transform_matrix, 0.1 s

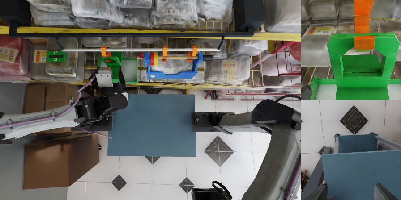R -252 -166 235, -19 11 -98, 2 99 11, 43. L 202 176 174, 97 3 -26, 2 -100 -2, 85. Camera 0 -4 775, 13 2 -99, 1 -100 -2
right matrix: -0.982 0.021 -0.187 -0.252 0.000 0.994 0.113 -0.166 0.188 0.111 -0.976 0.235; gripper: 0.043
left matrix: 0.257 0.022 0.966 0.202 -0.009 -1.000 0.025 0.176 0.966 -0.015 -0.257 0.174; gripper: 0.085

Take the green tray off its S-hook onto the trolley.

right matrix: -0.982 0.021 -0.185 -0.252 0.000 0.994 0.112 -0.166 0.187 0.110 -0.976 0.235; gripper: 0.044
left matrix: 0.274 -0.004 0.962 0.214 0.001 -1.000 -0.005 0.169 0.962 0.003 -0.274 0.174; gripper: 0.086
